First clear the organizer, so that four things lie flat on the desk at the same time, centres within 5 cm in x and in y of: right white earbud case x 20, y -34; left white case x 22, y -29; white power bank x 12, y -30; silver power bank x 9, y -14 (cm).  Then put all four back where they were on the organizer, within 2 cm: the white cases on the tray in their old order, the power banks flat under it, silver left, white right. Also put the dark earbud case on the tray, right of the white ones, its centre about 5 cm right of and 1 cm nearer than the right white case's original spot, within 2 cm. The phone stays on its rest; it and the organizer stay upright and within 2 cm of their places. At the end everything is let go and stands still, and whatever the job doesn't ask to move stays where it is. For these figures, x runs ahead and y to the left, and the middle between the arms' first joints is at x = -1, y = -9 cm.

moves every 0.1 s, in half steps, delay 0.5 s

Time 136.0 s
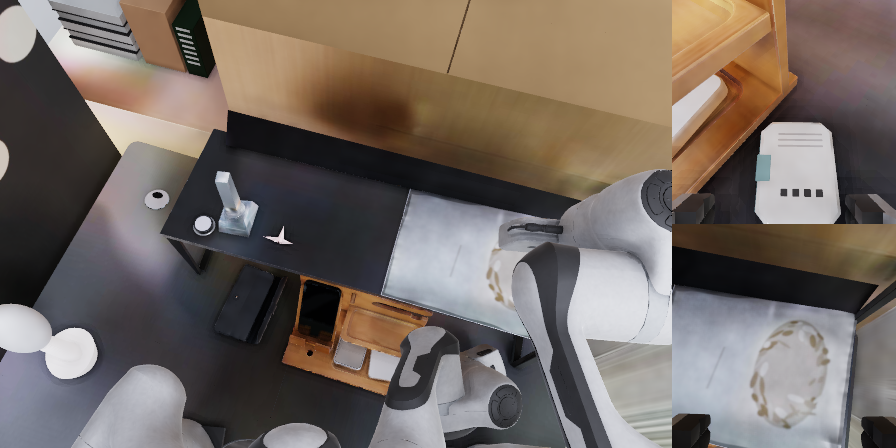C565 R588679322502597523600500491078e575633190 L560780298482590540593502537067e494657231

L507496503
L502492503
L498492501
L496494500
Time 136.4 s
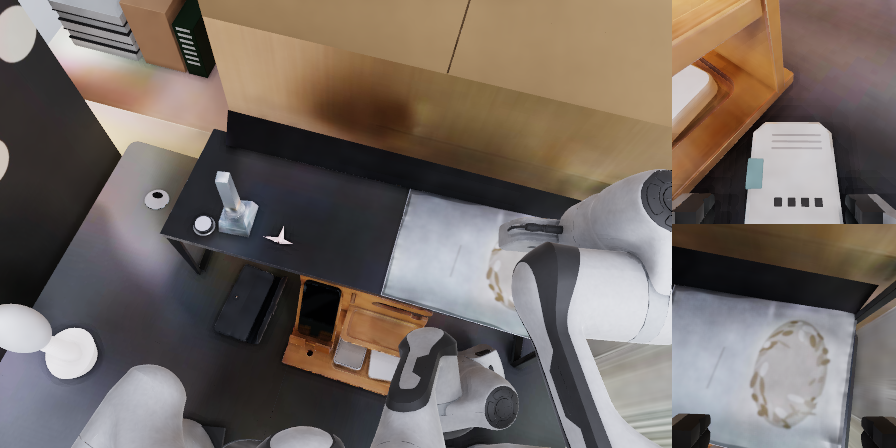C565 R588679322502597523600500491078e575633190 L560782299483589542593501536067e495659231

L496496498
L495498496
L495498496
L495498496
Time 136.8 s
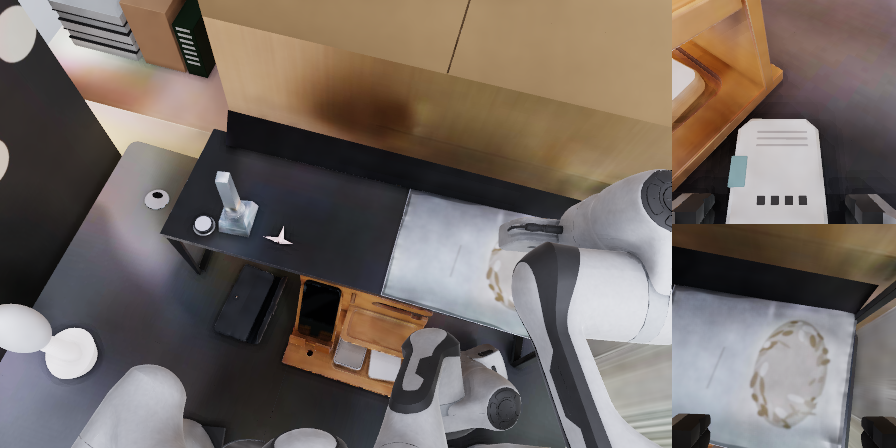C565 R588679322502597523600500491078e575633190 L562783300484589543593500536067e495660230

L495498496
L495498496
L497498495
L497498495
L498496497
L498496497500500500495
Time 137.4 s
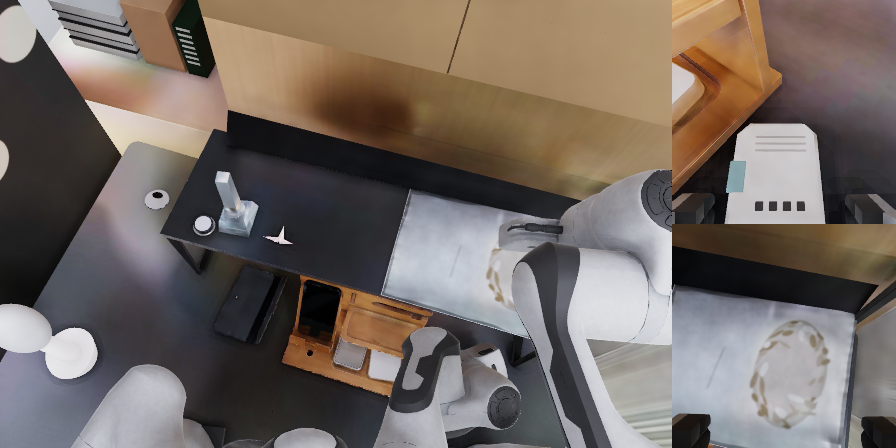C565 R588679322502597523600500491078e575633190 L562782300483589543593500536067e495660230

L498496497500500500495
L498496497500500500493
L498496497500500500493
L497496499500500500495
L497496499500500500493
L497496502500500500493
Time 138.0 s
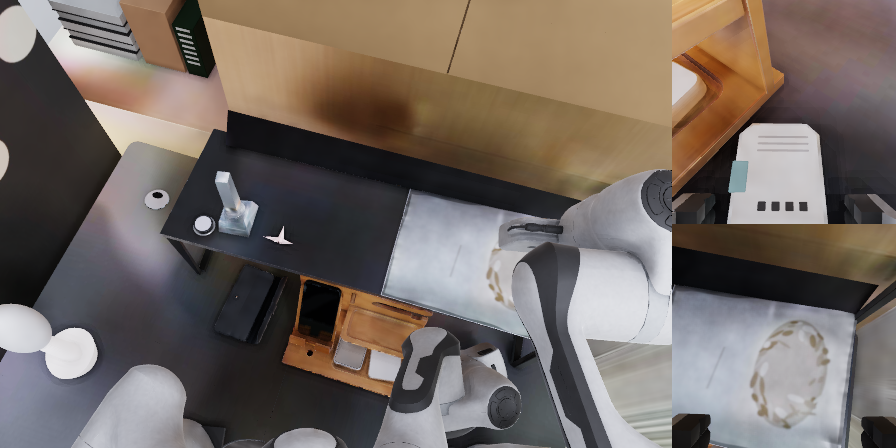C565 R588679322502597523600500491078e575633190 L561783300483589543593500536062e495660230

L497498502500500500493
L497498499498500501493
L497500499498502501495
L497500499500502500495
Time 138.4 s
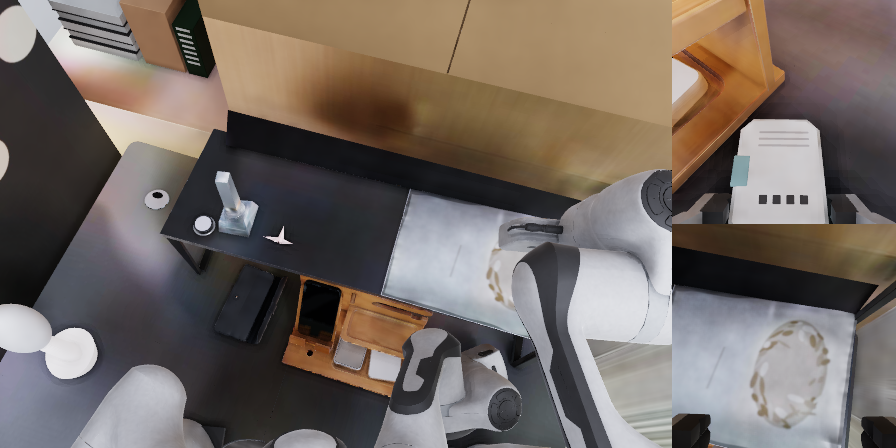C565 R588679322502597523600500491078e575633190 L561783299483589543593500536045e495660230

L500484500500502500506
L500466500
L504446500497504499500
L506432498498506501500
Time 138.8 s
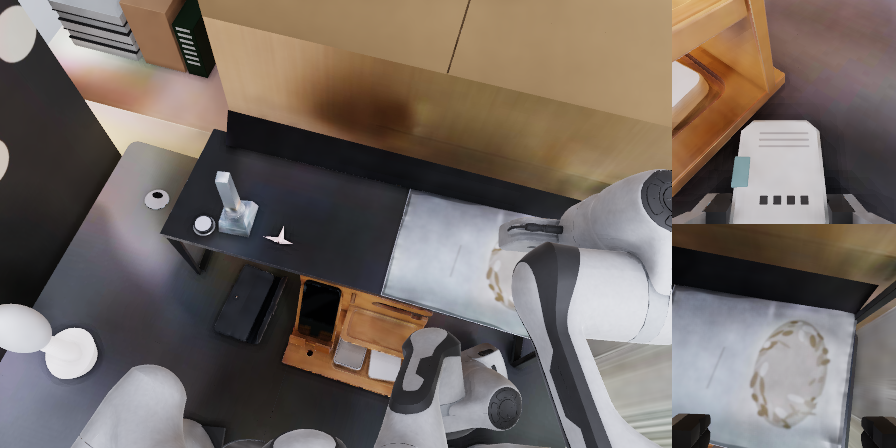C565 R588679322502597523600500491078e575633190 L561782299483589543593500537043e495660230

L511418495492518503500
L517408494489530505500
L497404492484540508500
L472400494482544509500
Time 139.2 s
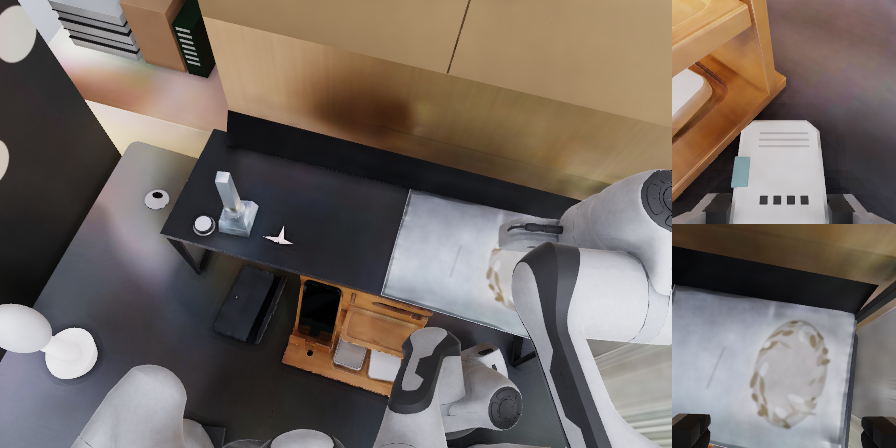C565 R588679322502597523600500491078e575633190 L561780299483589543593500537043e494659230

L439420494485536507500
L414442495490528504500
L402460491494522502500
L401478497499516498500
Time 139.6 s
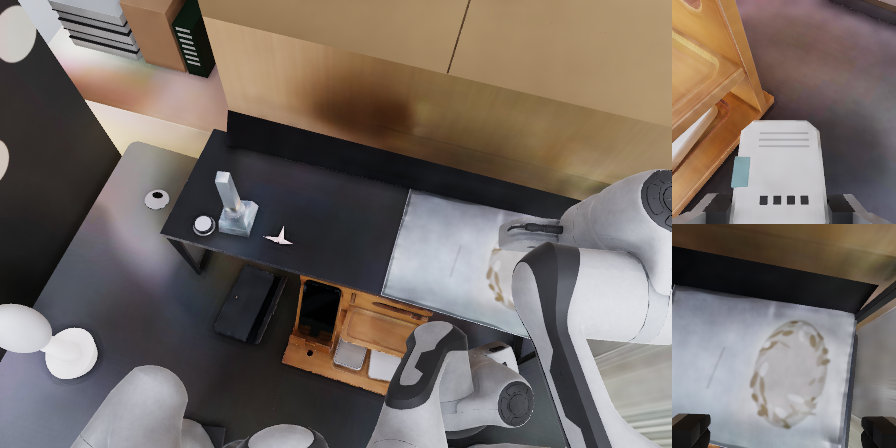C565 R588679322502597523600500491078e575633190 L564769298486590540595502530043e490651231

L403488504504512495500
L407490514507508493500
L410494522509502492500
L413494524509500492500
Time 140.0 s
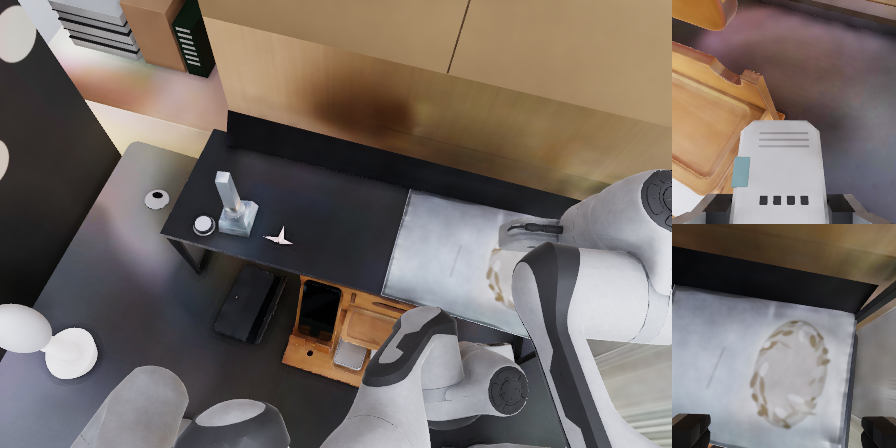C565 R588679322502597523600500491078e575633190 L556758298488593536599507515043e480639235

L420496527511500491500
L427498530511498491500
L435502532511498491500
L453502527509500492500
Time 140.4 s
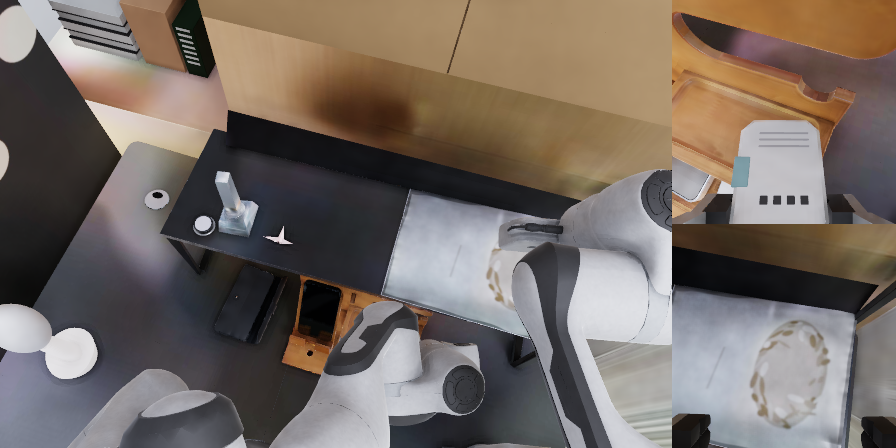C565 R588679322502597523600500491078e575633190 L541756299490592538599507511043e471632236

L470508528507500493500
L486512530507502493500
L496512531507502493500
L505514535508502495500
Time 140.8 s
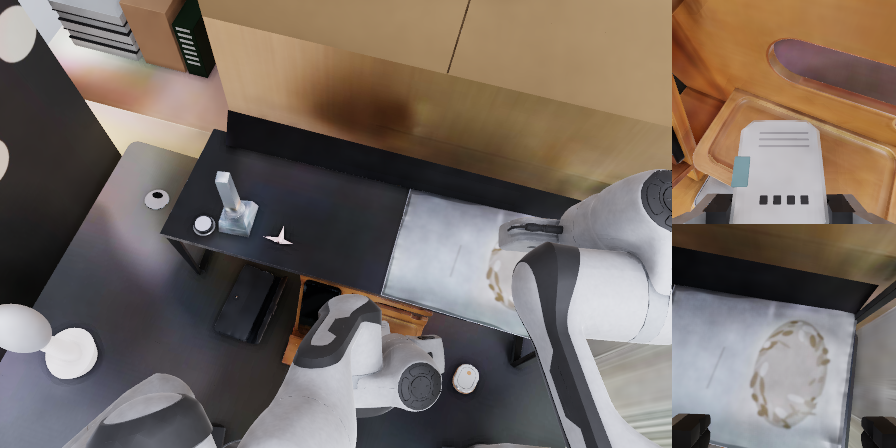C565 R588679322502597523600500491078e575633190 L526757303490590542599505513043e467629235

L511516536508504497500
L515518535509504499500
L517518534509506499500
L515514535512506500500
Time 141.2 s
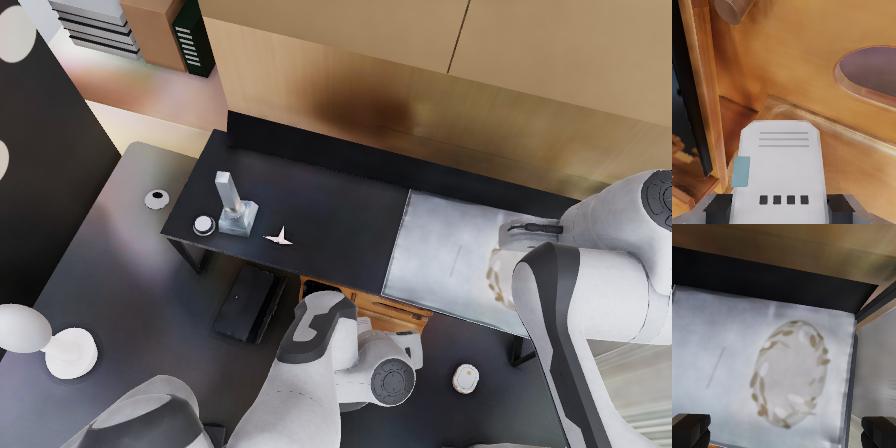C565 R588679322502597523600500491078e575633190 L518759305491590542599503515043e466628236

L514512536512508500500
L510512539513508501500
L513510535513508501500
L512510530510508501500
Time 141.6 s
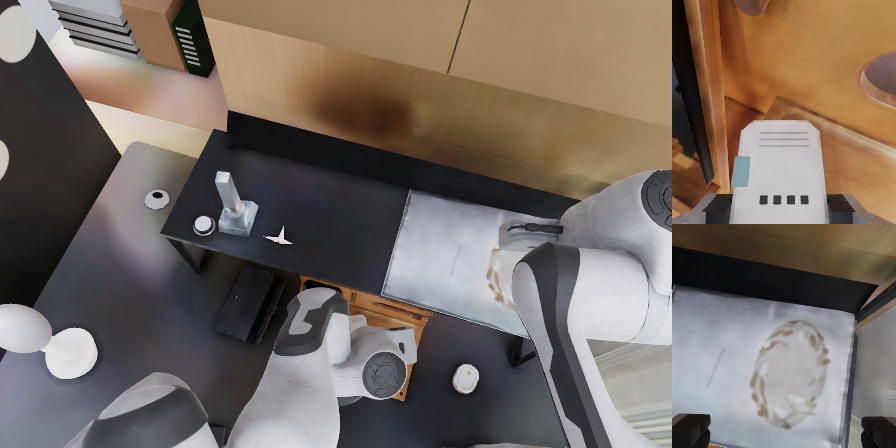C565 R588679322502597523600500491078e575633190 L517761307492591540599501516043e467629238

L514508526510508501500
L516506525510508501500
L516506525510508501500
L516504525510508501500
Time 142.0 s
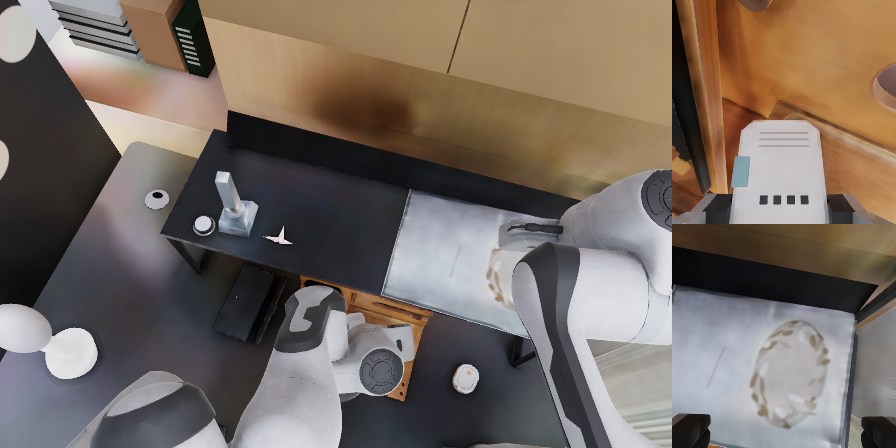C565 R588679322502597523600500491078e575633190 L516762309493591541599500517043e469629238

L515504524508506502500
L513504520508504502500
L513500513507502503500
L510498508
